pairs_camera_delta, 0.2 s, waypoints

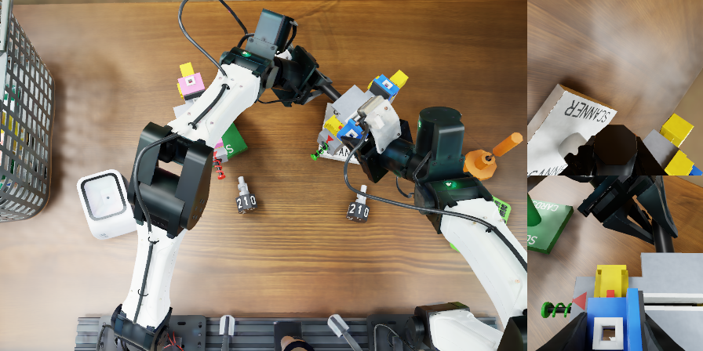R 166 -74 815, -56 -40 72, 73 -66 20, 34. L 120 -186 908, 72 0 69, 51 -67 -53, 20. Camera 906, -1 -30 -95

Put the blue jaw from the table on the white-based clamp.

R: position x=-8 y=-9 z=+4 rotation rx=-0.3 ry=+0.1 rz=+0.4 grip=-14 | L: position x=+0 y=+0 z=+0 grip=-7
